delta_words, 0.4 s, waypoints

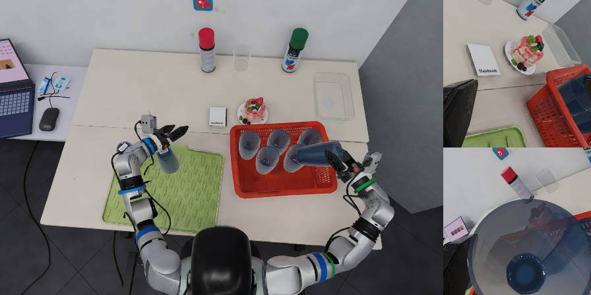R 336 772 317, -51 6 86, 70 62 37, 76. L -138 829 425, 67 27 69, 65 -65 -38, 81. Camera 1015, 0 92 39, 100 0 0

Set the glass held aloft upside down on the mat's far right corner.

R left 141 down 6 away 86 tipnear 8 ccw 4 tipleft 24 close 16 L right 45 up 27 away 2 tipnear 6 ccw 3 tipright 25 open 1
